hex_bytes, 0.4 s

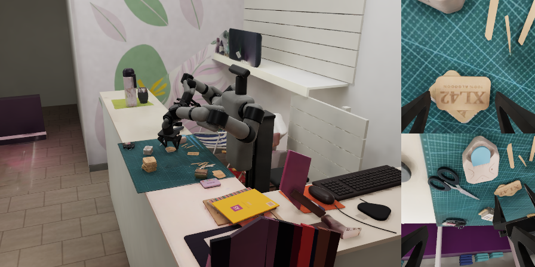R -119 621 1995, -39 87 -31, 49 -9 -87, 89. L -156 746 1842, 12 97 23, 87 0 -49, 69. Camera 771, 0 34 94, 100 0 0

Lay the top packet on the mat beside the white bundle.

804807806800800800010800800800800800800382
